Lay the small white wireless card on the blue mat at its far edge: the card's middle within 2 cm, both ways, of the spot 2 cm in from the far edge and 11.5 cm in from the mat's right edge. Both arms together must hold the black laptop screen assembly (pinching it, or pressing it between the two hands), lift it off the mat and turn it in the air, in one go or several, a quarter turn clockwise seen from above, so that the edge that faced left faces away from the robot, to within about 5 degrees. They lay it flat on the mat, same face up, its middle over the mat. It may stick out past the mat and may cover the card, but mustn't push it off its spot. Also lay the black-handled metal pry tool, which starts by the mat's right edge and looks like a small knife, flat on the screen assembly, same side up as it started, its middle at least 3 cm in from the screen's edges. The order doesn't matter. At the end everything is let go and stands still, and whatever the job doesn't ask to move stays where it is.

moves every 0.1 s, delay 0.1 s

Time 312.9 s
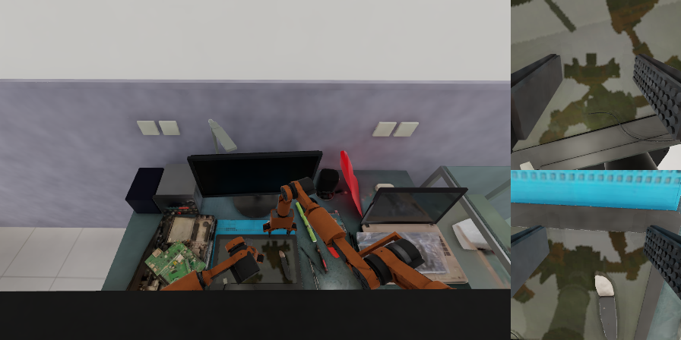C550 R523732351500600500600500505071e564631287 L493725325509597521597497475055e427647257 E500550

R495501507500503500500 L503503486497497501500
R495501508501503500500 L503504486497497501500
R496501507 L503503488498498500500
R495501506e496488512 L503503488498498500509e500498499
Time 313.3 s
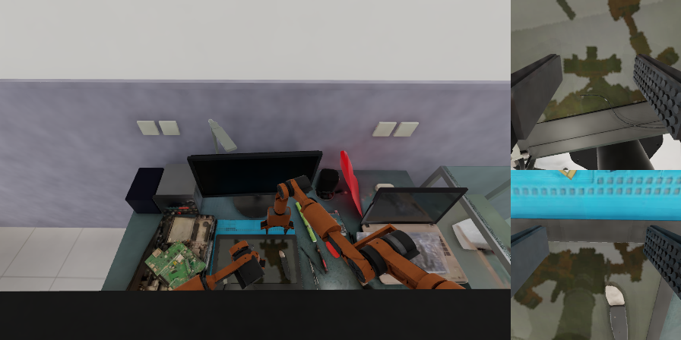C550 R521733354500600501600500501071e561627292 L494727318506598517598497480055e430647254 E500550

R494501506e494485513 L503503486497497501509e502498500
R494501507 L503503487497498501507
R493500506 L502503486497498501500
R493501506 L503503486497497501500
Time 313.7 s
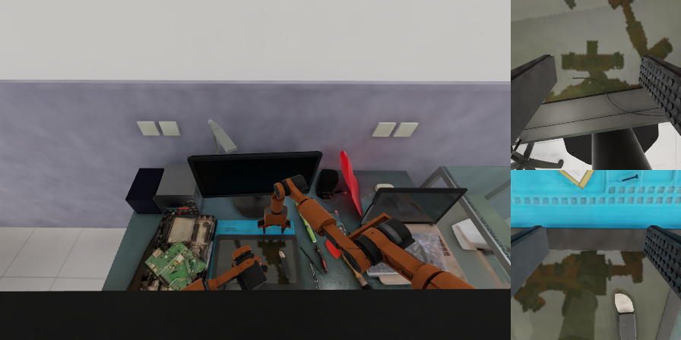C550 R518734356500600501600500501071e558623295 L495728314505599514599497484063e430647253 E500550

R493501506 L503503486497497500500
R494500507 L503503486497497500500
R495500507 L503503487498498501500
R495501506 L503503488498498501509
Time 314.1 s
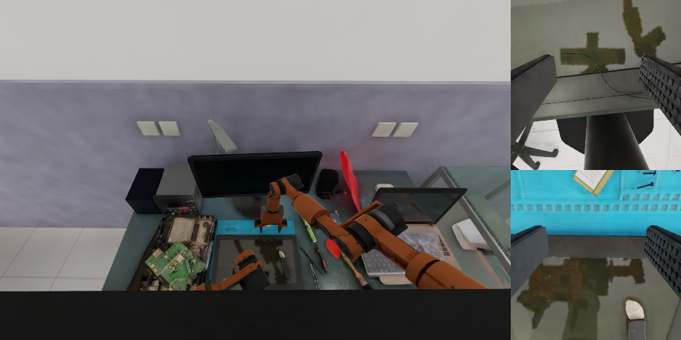C550 R515735355500600501600500501071e554616298 L496729306503599510599498489063e433647248 E500550

R492500506 L503504487497497501509
R491500506e497515501 L504504486496496501507e505517499
R492504505e500521500 L504507486496496501500e504519500
R494505504 L503507486497497501500
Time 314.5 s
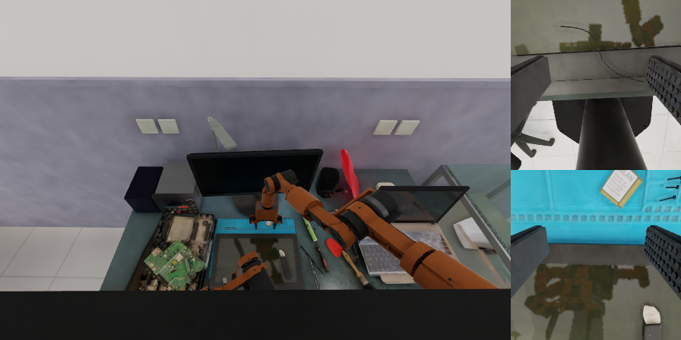C551 R511733358498600502600502502071e550611302 L498729301501600505600499495070e437649248 E500550

R494504505 L503505487497497500500
R493501508e493505503 L504504487497497500500e505513497
R496502504e496511500 L503505491
R498501504 L503506494
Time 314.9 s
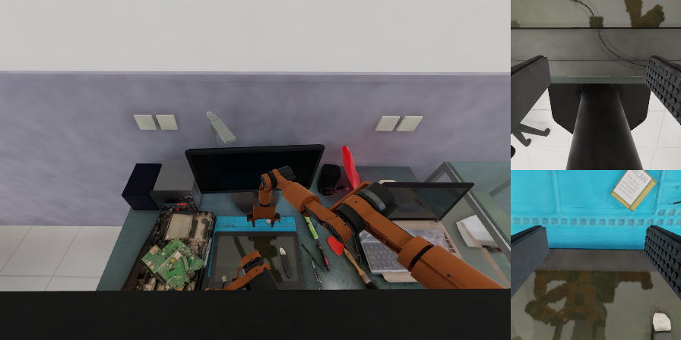C550 R509731358499600501600501502071e548608303 L499726295500600502600500501070e440650245 E500550

R497502504 L504506493
R497502504 L504506493
R496502504 L504508494
R497501503 L504506494
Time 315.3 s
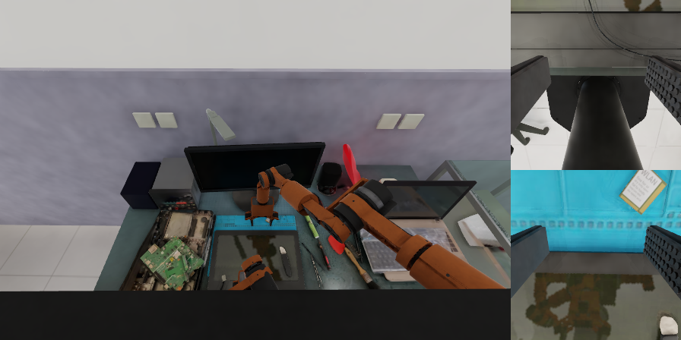C550 R506725359499600501600501501071e546604302 L500722292500600501600500499070e439647244 E500550

R498503503 L503507495
R499501503 L503505496
R499502503 L503505496
R499501503 L503504496
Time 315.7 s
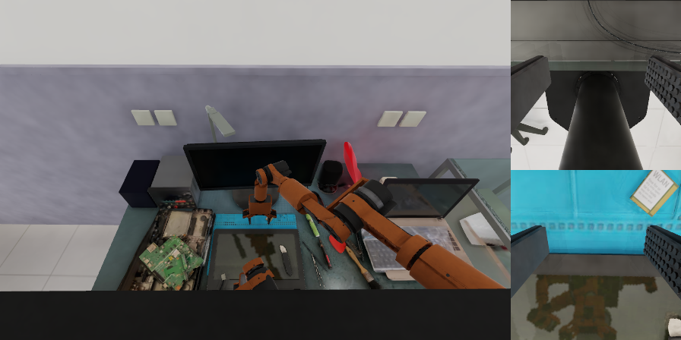C550 R500726358499600501600501502071e542608301 L497724289500600501600500501070e436650240 E500550

R500502503e501509501 L503504496e502508502
R500502504 L503505497
R499501502 L503503497
R499501503e500506501 L503504497e504506499
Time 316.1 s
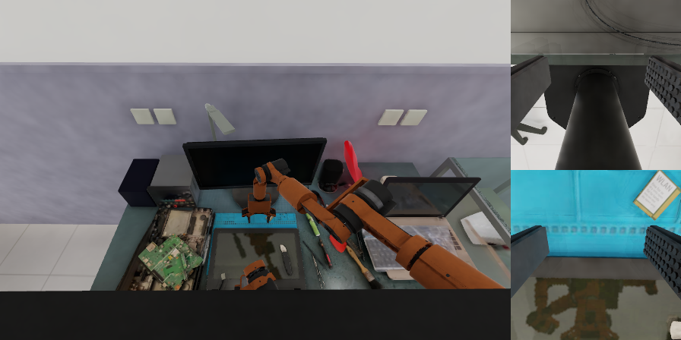C550 R500724358499600501600501502071e542608301 L497723287500600501600500501070e436650240 E500550

R499502503 L503505497
R500501503 L503504497
R500502502 L503505497
R499501502 L503503497
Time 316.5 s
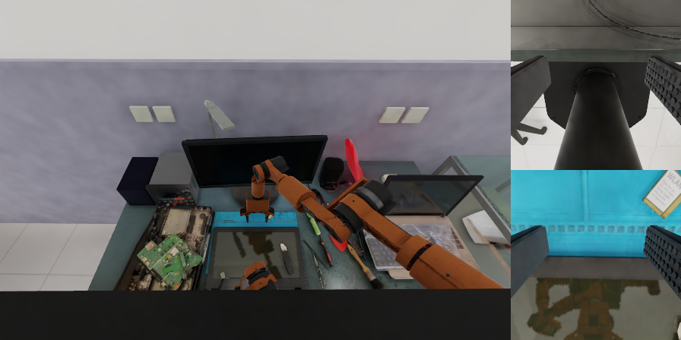C550 R502719358499600501600501501071e545605300 L500719286500600501600500500070e439647239 E500550

R499501503 L503504497
R501502503 L503505497
R501501502 L502502498
R502500502 L502501500
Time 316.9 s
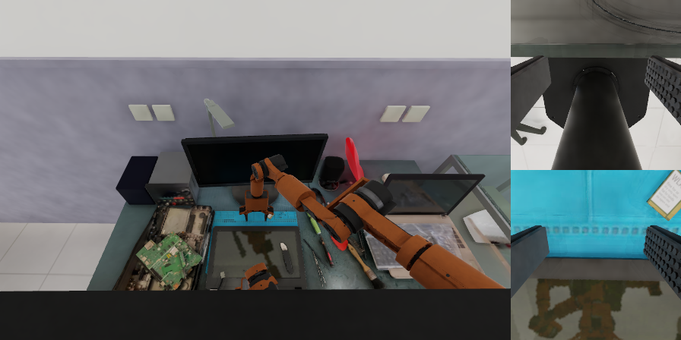C550 R501717358499600501600501501071e545605300 L501718285500600501600500500070e439647239 E500550

R502500502
R502500502
R502501502
hold
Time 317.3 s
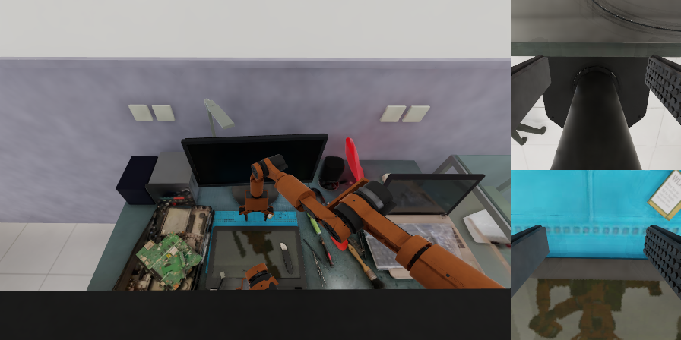C550 R501717358499600501600501501071e545605300 L501718284500600501600500500070e439647239 E500550

hold
hold
R500506500 L500506500499499501500
R500513500 L500512499
R500511501 L500511499
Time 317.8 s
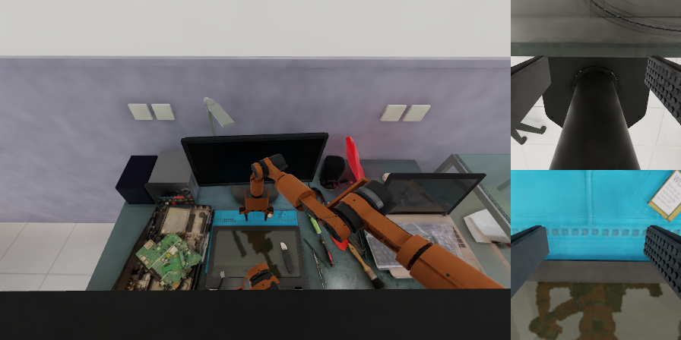C551 R499719358499600501600501501071e544605300 L500719284500600500600500501070e439648238 E500550

R500509500 L500509500
R500510498 L499509502
R500507496 L499507504
R500506495 L500506505
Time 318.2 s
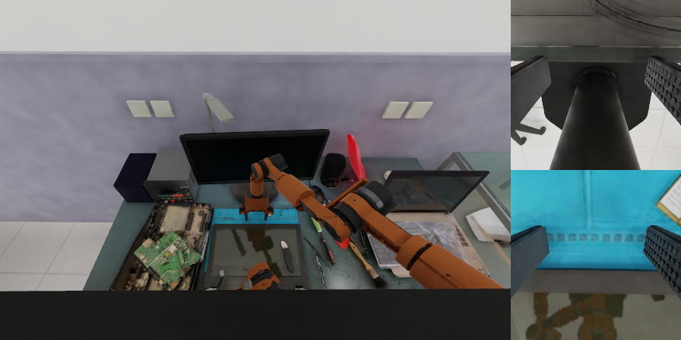C550 R502716361499600501600501501071e547604303 L504716288499600501600501501070e443645242 E500550

R501504492 L500502507
R501501493 L500501507
R501502492 L500500507
R501501492 L500500509
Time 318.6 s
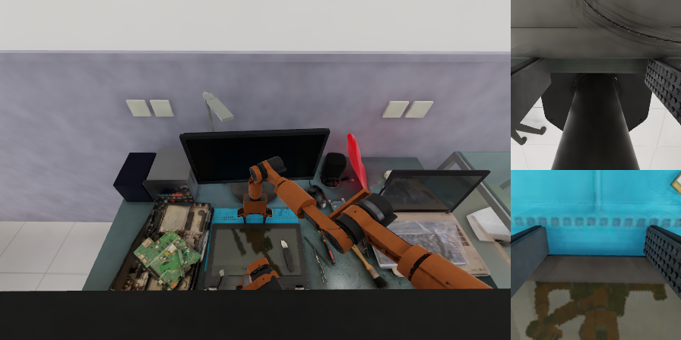C551 R497717356498600502600502500071e545612297 L499719287499600499600501499070e438647242 E500550

R501501494 L500500507
R501502494 L500500506
R501501495 L499499505
R501500496 L499499504
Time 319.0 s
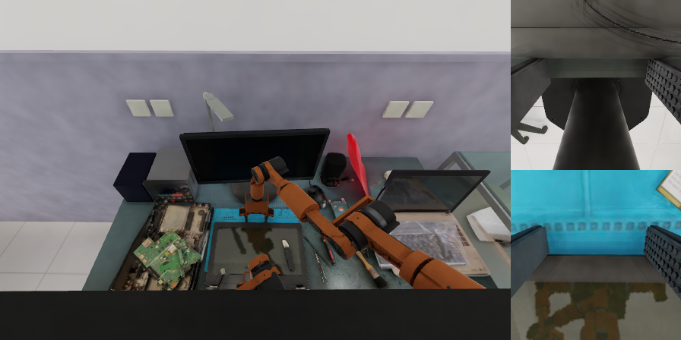C551 R499717357499600504600501498071e547615295 L500719287500600498600500498071e439647243 E500550

R501497496 L499495504
R501494496 L499492504
R501489496 L499487504
R501486496 L499483504
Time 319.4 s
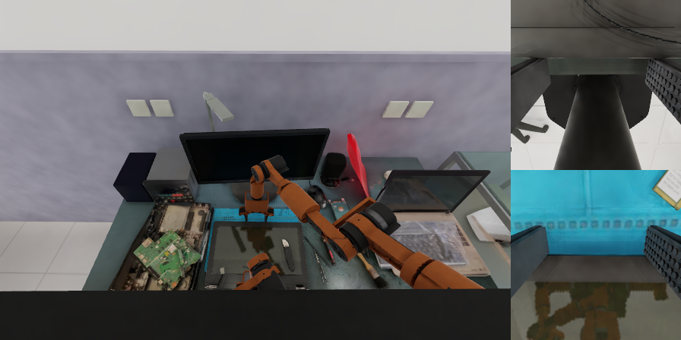C551 R499714356499600504600501498071e548616295 L499717287499600498600500498071e439647243 E500550

R501484497 L500481504
R502484497 L499482505e500499507
R501491496 L499490504e498500506
R501499496 L500497504
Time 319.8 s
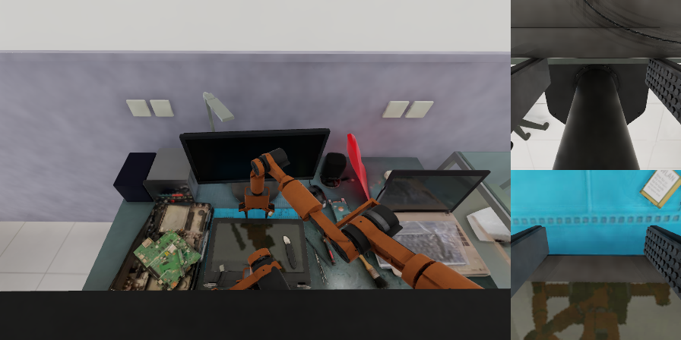C551 R499707357499600504600501498071e549618294 L500709287500600498600500498071e440646244 E500550

R501502496 L499499504
R501501496 L499499504
R501501496 L499500504
R501502496 L499500504
R500502496 L499499504
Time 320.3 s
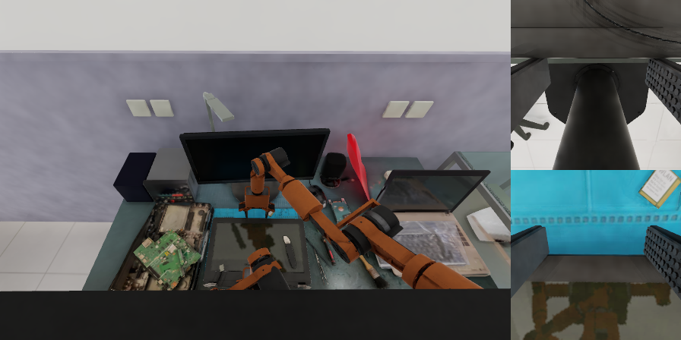C551 R499707356499600504600501498071e550618294 L500709287500600498600500498071e440646245 E500550

R500501497 L499499504
R501501497 L499500504
R501502496 L499500504
R500501496 L499499504
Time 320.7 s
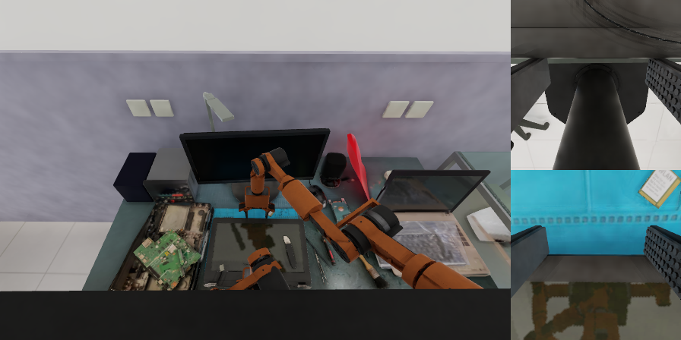C551 R499707356499600504600501498071e550618294 L500709287500600498600500498071e440646245 E500550

R503493496499501500500 L496492505501502500500
R507487496499504500500 L493485504501504500500
R511489496499507500500 L490487505501507500500
R512494495498509500500 L488492505501509500500
R511496495498508500500 L489493506501508500500
